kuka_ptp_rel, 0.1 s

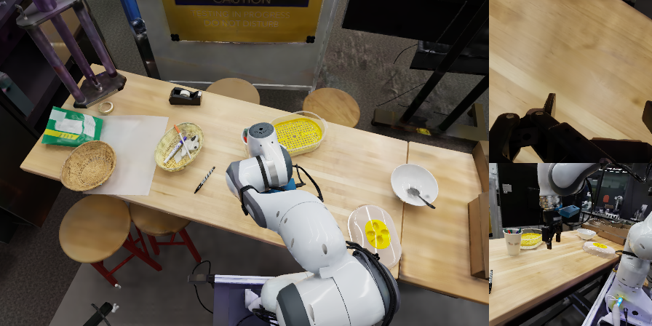R joints 8 -24 10 -150 1 118 5, 344 95 119, -11 -10 -99, -18 98 -7, 87. Camera -113 175 1202, 47 0 -88, 0 -100 0

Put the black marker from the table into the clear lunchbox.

PTP_REL {A1 0.18, A2 1.86, A3 1.01, A4 1.60, A5 0.36, A6 0.45, A7 2.63}
